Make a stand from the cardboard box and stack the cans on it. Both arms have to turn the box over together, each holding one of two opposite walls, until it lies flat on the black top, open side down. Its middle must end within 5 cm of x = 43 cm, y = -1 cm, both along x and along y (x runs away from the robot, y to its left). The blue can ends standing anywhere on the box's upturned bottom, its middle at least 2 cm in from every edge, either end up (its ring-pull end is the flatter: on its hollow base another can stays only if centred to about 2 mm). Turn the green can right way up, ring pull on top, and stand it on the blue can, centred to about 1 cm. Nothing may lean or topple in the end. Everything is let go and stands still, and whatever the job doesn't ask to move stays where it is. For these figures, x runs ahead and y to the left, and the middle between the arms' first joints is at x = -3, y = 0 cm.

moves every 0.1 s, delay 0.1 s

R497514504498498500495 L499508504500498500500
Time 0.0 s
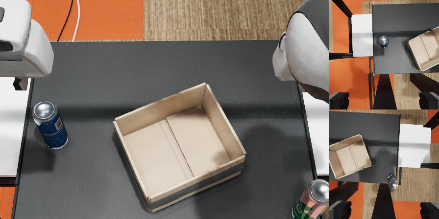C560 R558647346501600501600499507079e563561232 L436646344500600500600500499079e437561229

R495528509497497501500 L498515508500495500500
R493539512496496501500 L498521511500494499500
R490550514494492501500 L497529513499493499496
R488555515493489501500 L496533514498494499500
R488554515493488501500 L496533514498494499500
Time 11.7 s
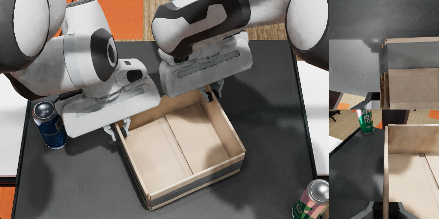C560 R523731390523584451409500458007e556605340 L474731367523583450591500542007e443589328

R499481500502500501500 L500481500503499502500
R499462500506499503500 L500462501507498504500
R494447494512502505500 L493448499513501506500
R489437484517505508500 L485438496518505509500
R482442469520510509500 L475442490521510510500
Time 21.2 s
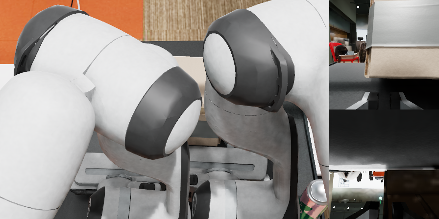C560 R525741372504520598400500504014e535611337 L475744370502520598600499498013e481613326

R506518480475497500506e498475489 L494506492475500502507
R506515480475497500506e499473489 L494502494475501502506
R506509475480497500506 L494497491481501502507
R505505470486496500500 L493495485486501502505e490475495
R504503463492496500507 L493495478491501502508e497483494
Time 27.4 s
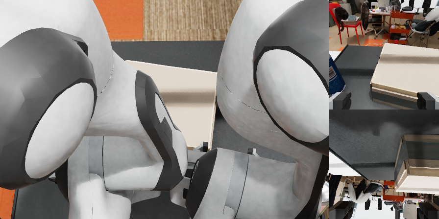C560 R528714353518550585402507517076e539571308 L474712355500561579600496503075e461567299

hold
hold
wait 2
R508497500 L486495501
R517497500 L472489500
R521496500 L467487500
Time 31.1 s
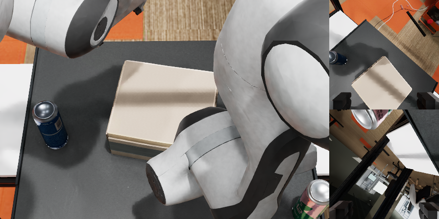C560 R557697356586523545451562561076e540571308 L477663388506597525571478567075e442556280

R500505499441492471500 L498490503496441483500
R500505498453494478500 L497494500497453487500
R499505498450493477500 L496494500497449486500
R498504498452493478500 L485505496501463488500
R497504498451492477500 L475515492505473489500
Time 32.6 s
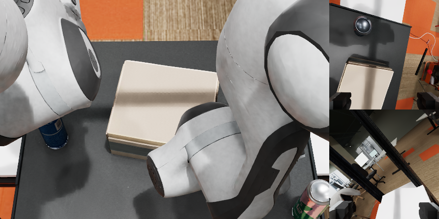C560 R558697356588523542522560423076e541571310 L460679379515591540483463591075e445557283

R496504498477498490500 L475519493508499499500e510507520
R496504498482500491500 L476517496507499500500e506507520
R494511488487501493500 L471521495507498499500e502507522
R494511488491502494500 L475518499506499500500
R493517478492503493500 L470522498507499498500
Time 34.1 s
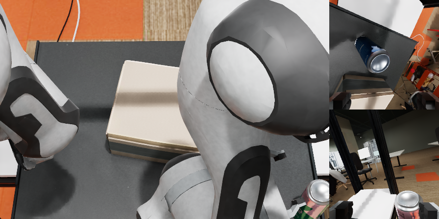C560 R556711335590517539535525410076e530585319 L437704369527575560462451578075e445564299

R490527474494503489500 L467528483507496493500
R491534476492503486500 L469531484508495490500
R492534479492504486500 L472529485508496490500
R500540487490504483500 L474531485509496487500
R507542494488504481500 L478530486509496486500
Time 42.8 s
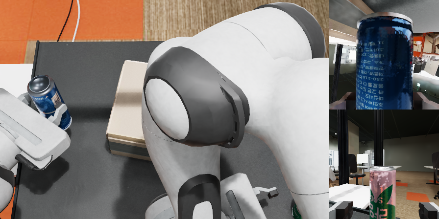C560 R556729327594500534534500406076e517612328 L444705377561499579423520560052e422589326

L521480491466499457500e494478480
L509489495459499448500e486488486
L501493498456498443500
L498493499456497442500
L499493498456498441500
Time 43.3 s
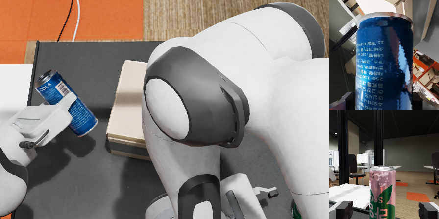C560 R556729327594500534534500406076e517612328 L449703376560501580457585531052e421582321

L502492498456499441500
L503492497456500440500
L503492497456501440500
L503491497457501440500
L503491496457502440500
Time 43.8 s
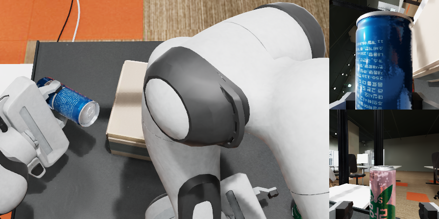C560 R556729327594500534534500406076e517612328 L449703376558502581525595479052e417582320

L503491497457502440500
L517493501467501454500
L531495506478500468500
L544496510486499478500
L551498513489497482500
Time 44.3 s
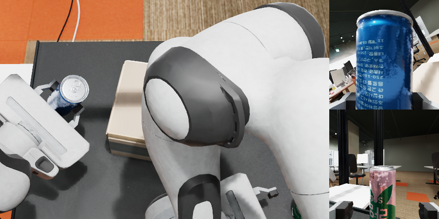C560 R556729327594500534534500406076e517612328 L454702377559502581573543446052e414583319

L553501513490496483500
L553504513490496484500e506514514
L552507514490496484500e505518517
L551509517491496484500
L547509519492496484500
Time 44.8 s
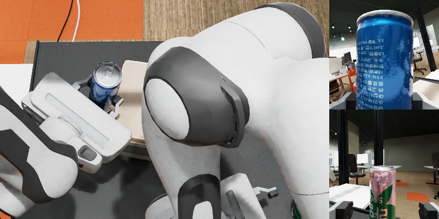C560 R556729327594500534534500406076e517612328 L472702380555502583581520446052e417585322

L536508516494497488500
L531511514495498490500
L525513513496498492500
L523513512496498492500
L522513511497498493500e492526514
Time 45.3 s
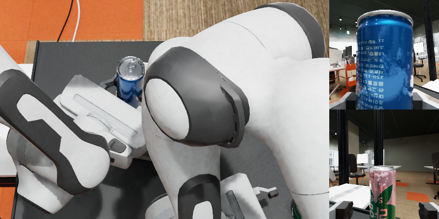C560 R556729327594500534534500406075e517612328 L482706384553502585584507447052e419591327

L520511510498498494500e491525513
L517509510498498495500
L512506510499497496500
L508506509500497497500
L505506508501498498500
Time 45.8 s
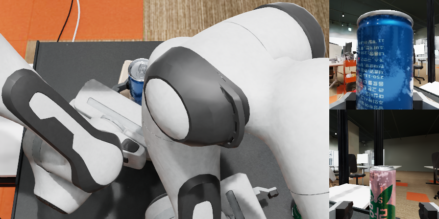C560 R556729327594500534534500406075e517612328 L488710385553502585585501447052e418597330

L504507507e485519506
L503506506e485518505
L503504505
L503502505
L504502504
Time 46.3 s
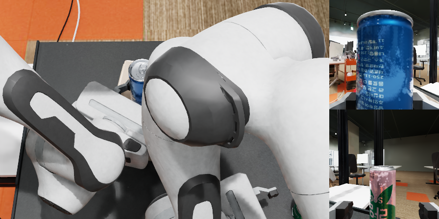C560 R556729327594500534534500406075e517612328 L487711386552503586586498448052e416599331

L504501504
L504502503
L503502502
L502502500
L501502499
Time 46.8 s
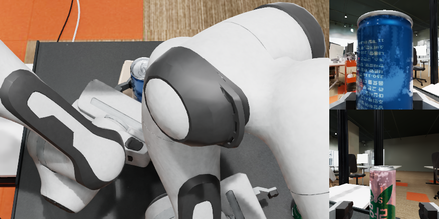C560 R556729327594500534534500406075e517612328 L488711387551500586586500449052e414601332

L501502499
L501502499
L501502499
L501502499
L501502499
L501502499
L501502499
L501502499
R513502507 L501503499
R526503514 L501505499
R531503516 L501506499
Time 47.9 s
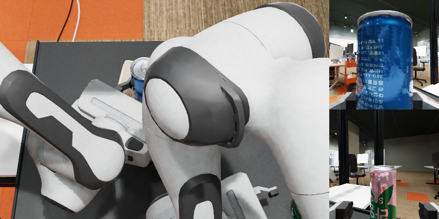C560 R557729328594500535535500406075e518612329 L488711387551500586586500449052e414602332

R536503515 L501506499499500500519
R537502513 L501506499499500500519
R530501510 L494504489499500500523e491503499
R523500508 L486498480500500500507e486498494
R511499504 L478487471501500499507
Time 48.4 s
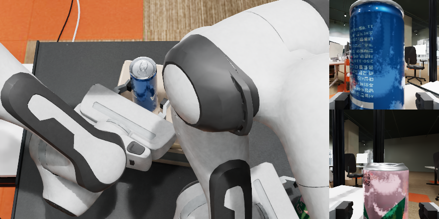C560 R572730334594500534534500406075e523612332 L489715385552502585585500448075e412603332

R503499502 L471476464
R498499501 L469470463
R497499501 L460472471501499500500
R497500501 L451475479
R497500501 L447479487500500501500
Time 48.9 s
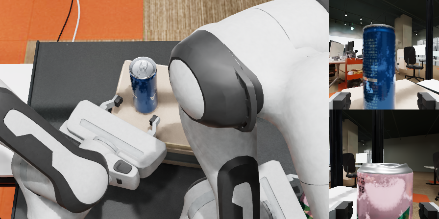C560 R573730334594500534534500406075e524611333 L481714375552503585586500448075e406602329

R498500500 L443481490499500501500
R498500500 L443482490
R498500499 L447483490497501499500
R498500499 L447485489496501499500
R498500499 L448485489495501500500
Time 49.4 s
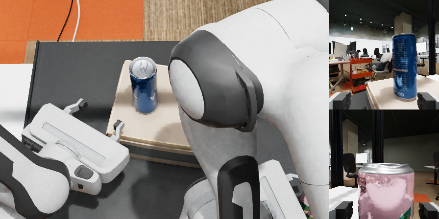C560 R573730334594501534534500406075e524611333 L463714373552505586586502448075e401597324

L451485490495501500500
L462484491496500499500
L468484491495500499500
L473485491495501499500
L476486491495501499500
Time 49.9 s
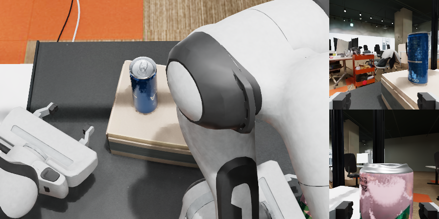C560 R572730334594501535535500406075e524611332 L450716371552510585585502448075e398594319

L476485492496501499500
L478485493496500499500
L480484494496500499500
L482484495497500499500
L483484495497500498500
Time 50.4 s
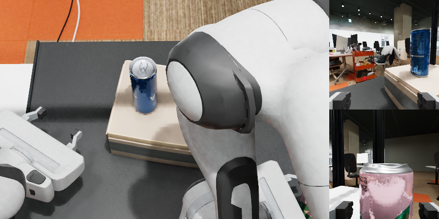C560 R572730334594501535535500406075e524611332 L445717369553514584585503447075e398592318

L483484496497500498500
L484484496497499498500
L486483497497499498500
L489482498498499498500
L491482498498500497500
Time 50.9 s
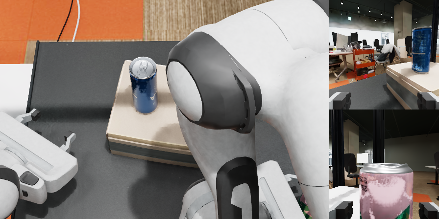C560 R572730334594501535535500406075e524611332 L442718369552516584584502447075e397591317

L492482498499500497500
L492482498499500497500
L492482498499499497500
L492483498
L494485498
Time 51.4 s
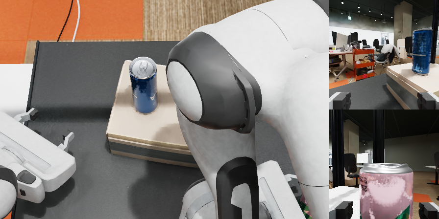C560 R572730334594501535535500406075e524611332 L441716368553516583585500447075e398589316

L496488498
L498493500
L500497501
hold
L502503501
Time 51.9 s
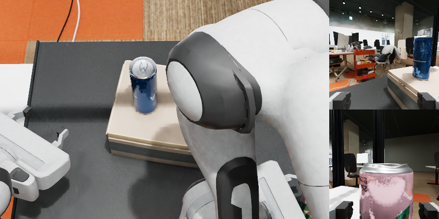C560 R572730334594501535535500406075e524611332 L440712368552516584585500447075e399586313

L502504501
L502504501
L502504501
L502504501
L502504501
L501504501
L501503502
L501502502
L500502503
L500501503
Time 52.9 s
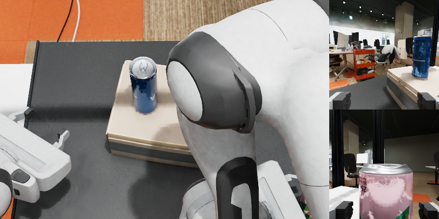C560 R573730334594500534534500406075e524611332 L440713367552516584585499447075e399586314

L500500503
hold
hold
hold
hold
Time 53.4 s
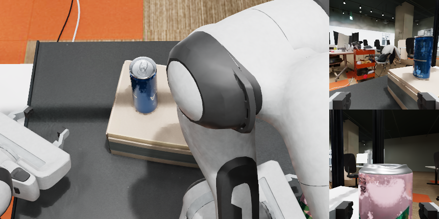C560 R573730334594500534534500406075e524611332 L440713368552516584585499447075e398587314

hold
hold
R500500500500500500495
R500500500500500500495
R500500500500500500491
R500500500500500500491
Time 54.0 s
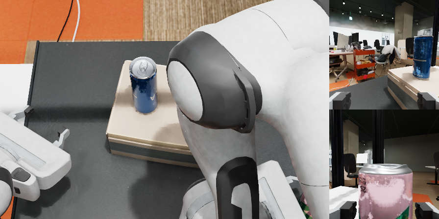C560 R573730334594500534534500406066e524611332 L440713368553515584585500447075e398587314

R500500500500500500491
R500501501500500500491
R500501500500500500491
R500501501500500500491
R500501501500500500495
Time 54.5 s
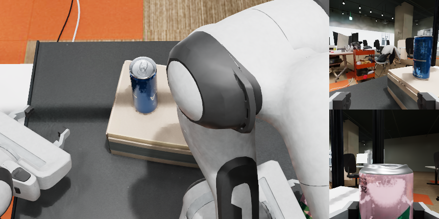C560 R573730334594500534534500406052e524611332 L440713368553515584585500447075e398587314

R500501501500500500495
R500483501500500500495
R500466501500500500506
R494445506501497500500
R488425511502493501500
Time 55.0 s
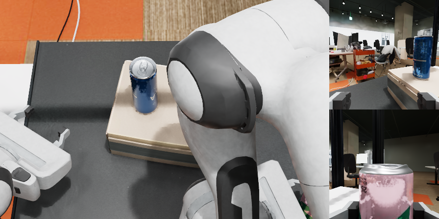C560 R573728334594500535535501406052e525607331 L440713368553515584585500447075e398587314

R479415518503489502500
R482429515502490502500
R479431518502487503500
R476444522503484503500
R471452527504480503500
